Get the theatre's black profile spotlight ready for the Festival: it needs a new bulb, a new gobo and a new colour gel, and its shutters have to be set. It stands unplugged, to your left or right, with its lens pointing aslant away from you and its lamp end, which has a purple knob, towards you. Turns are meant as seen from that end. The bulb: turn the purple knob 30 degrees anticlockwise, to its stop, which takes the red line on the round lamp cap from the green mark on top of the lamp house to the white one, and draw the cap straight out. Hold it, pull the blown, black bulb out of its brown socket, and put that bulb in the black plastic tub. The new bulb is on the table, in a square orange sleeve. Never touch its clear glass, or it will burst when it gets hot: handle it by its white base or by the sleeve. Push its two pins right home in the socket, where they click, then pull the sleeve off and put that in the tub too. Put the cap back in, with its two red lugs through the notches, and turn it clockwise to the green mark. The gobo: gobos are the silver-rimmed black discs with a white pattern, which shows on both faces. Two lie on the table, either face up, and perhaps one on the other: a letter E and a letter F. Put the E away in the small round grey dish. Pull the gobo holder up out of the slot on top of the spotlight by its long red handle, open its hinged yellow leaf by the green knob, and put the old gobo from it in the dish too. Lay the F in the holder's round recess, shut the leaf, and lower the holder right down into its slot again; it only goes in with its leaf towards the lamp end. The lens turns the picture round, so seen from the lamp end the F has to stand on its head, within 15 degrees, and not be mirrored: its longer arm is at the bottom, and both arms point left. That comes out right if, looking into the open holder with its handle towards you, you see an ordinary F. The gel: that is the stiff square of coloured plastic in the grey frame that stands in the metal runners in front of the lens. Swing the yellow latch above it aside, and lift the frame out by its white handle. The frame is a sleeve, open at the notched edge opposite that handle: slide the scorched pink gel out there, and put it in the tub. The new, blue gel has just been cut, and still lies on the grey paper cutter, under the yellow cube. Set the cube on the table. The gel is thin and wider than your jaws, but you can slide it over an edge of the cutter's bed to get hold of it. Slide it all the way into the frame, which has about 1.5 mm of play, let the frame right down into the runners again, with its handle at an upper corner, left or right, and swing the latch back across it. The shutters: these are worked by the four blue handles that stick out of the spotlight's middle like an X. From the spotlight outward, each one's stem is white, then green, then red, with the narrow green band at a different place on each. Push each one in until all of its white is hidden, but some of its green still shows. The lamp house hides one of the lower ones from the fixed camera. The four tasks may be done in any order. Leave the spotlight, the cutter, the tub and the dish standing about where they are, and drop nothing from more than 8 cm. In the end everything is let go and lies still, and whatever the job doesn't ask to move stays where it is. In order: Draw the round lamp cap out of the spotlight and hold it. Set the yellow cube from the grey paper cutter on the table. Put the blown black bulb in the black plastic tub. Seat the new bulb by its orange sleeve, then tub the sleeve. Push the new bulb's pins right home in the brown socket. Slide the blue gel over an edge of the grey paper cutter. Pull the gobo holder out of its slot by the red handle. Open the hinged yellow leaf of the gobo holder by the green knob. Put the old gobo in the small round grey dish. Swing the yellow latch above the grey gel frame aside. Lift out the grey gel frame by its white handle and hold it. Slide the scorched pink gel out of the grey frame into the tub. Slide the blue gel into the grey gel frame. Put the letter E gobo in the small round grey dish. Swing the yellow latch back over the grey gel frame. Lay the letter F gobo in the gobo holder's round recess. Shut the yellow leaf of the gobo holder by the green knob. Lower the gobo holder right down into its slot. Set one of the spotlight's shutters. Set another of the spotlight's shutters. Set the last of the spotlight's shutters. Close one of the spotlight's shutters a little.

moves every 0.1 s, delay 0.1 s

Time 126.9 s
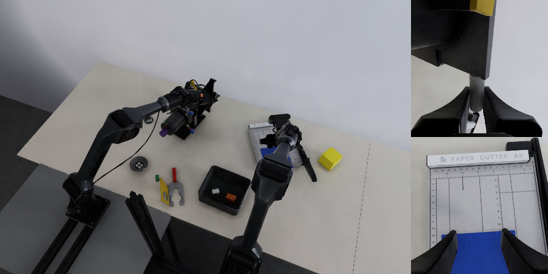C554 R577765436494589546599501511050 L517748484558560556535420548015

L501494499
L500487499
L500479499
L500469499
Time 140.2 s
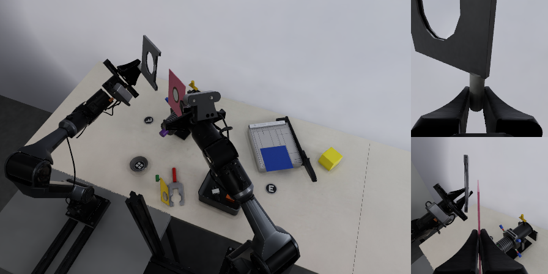C554 R490657392457528586590519539002 L452668448572469562538592502015

R530586494494503464499
R530585494494501463499
R531584494493500463499
R531584494492498462499
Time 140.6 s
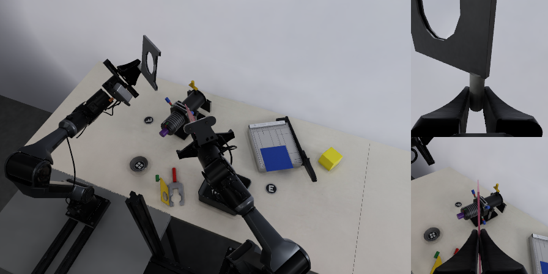C554 R500686389475549583592486536002 L452668448572469562538592502015

R531584494491496461499
R531583494489494459499
R531583493488493457499
R530583494485491455499
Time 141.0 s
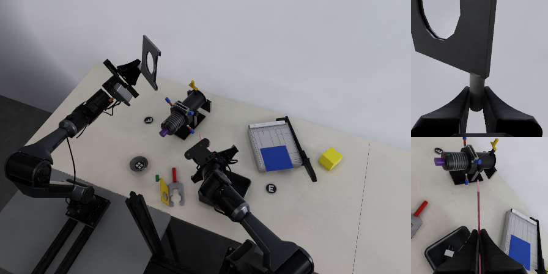C554 R511714386496565576577453544002 L452668448572469562538592502015

R530585494482490453499
R526570495483490459499
R522556496485491466499
R513531498491494480499
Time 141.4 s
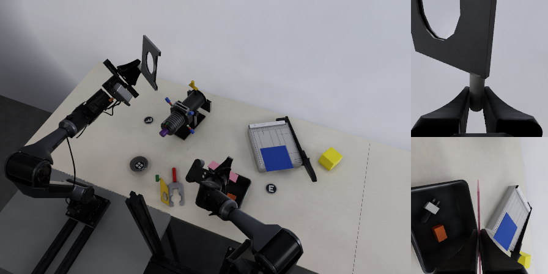C554 R519739384521574564543434562002 L452668448572469562538592502015

R507514499496497490499
R503505500498499496499
R501503500
R501503500
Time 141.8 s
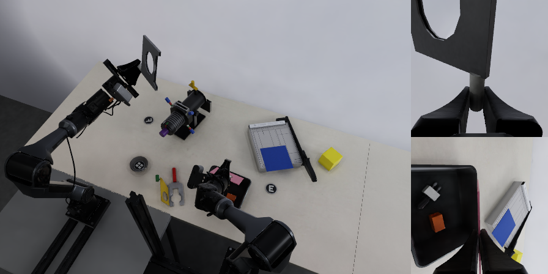C554 R522744383527575561533433567002 L452668448572469562538592502015

R501503500
R501502500
hold
hold
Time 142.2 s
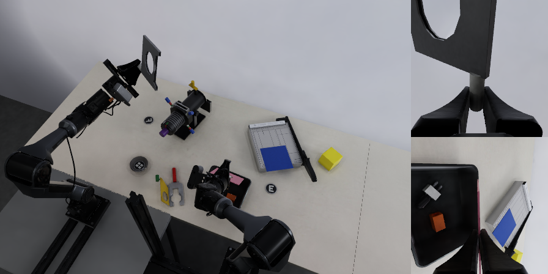C554 R522745383527575560532434567002 L452668448572469562538592502015

hold
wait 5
R500504500
R499508500
R499516500
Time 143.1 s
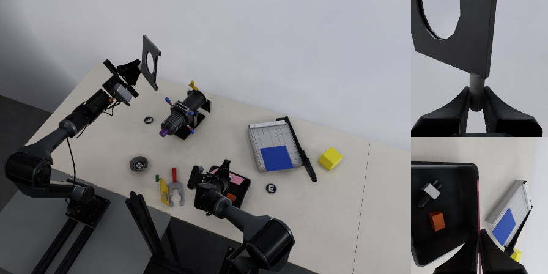C554 R522745383529575560532433568002 L452668448572469562538592502015

R497523499501499501499
R496529499
R495532500501499503499
R496532500501499503499
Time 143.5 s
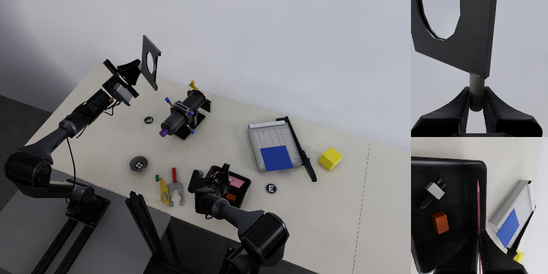C554 R522752383530574561530433568002 L452668448572469562538592502015

R497531500
R497524499
R497518499
R498510499
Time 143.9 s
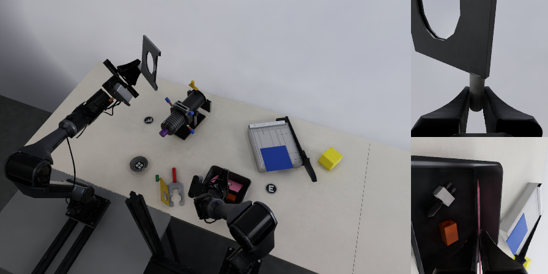C554 R522761384529573562530432567002 L452668448572469562538592502015

R499506498
R500504498
R500504497
R500503497
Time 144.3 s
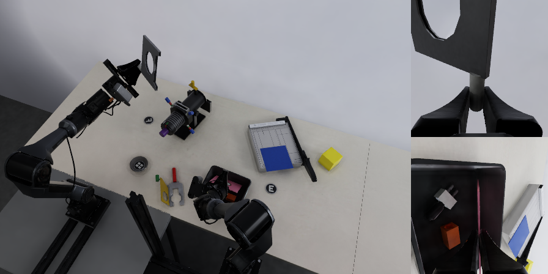C554 R521762384528573562530432567002 L452668448572469562538592502015

R500503497
R500503498
R500502498
hold
